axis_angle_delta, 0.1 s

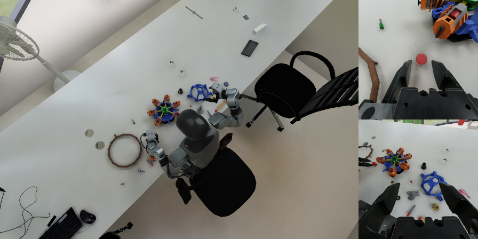R 173 -273 200, 74 36 -57, 38 -92 -8, 82. L 251 150 34, 59 -39 -71, -54 -84 1, 41. Camera -76 196 1235, 23 -20 -95, -68 -74 -1

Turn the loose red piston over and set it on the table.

left position: 0.6 -0.3 -0.8; rotation: 0.48 0.87 0.05 0.3; gripper: 4.1
